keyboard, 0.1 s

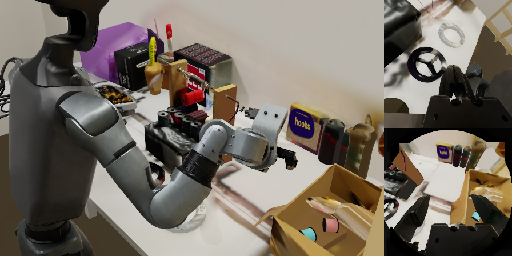R 156 515 712, 38 60 70, 86 4 -50, 82. L -160 613 857, 56 65 -51, -33 -39 -86, 0. Camera 708, 0 53 85, 100 0 0

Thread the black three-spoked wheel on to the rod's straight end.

L> a1 f1 w1 i1
